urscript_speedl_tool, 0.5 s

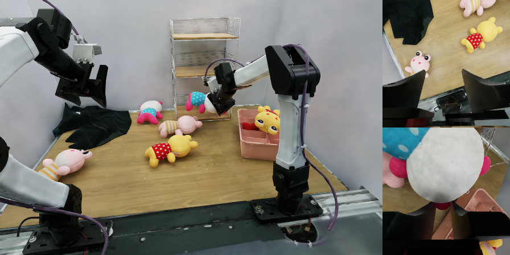R 142 417 867, -12 69 71, 81 -35 47, 29. L -303 243 580, 13 72 69, 98 0 -18, 81. Camera 533, 0 50 86, 100 0 0

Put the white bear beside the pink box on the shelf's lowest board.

speedl(in_tool([-0.005, 0.018, 0.125, 0.00, 0.00, 0.00]), a=5) # right
rq_move(255) # right
speedl(in_tool([0.000, 0.000, 0.000, 0.00, 0.00, 0.00]), a=5) # left
rq_move(1) # left
